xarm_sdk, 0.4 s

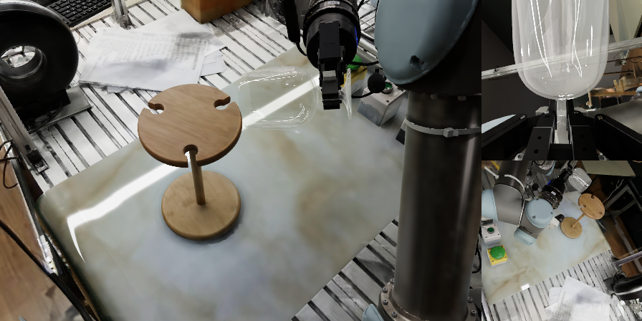R 342 55 340, -64 76 15, -26 -3 -96, 12. Camera 130 396 709, 45 -40 -80, -65 -76 1
arm.set_servo_cartesian([341.8, 55.1, 340.2, -81.2, 12.8, 42.1])
arm.set_gripper_position(113)

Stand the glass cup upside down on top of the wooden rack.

arm.set_servo_cartesian([428.8, 125.8, 375.8, -80.1, -34.1, 30.4])
arm.set_gripper_position(4)
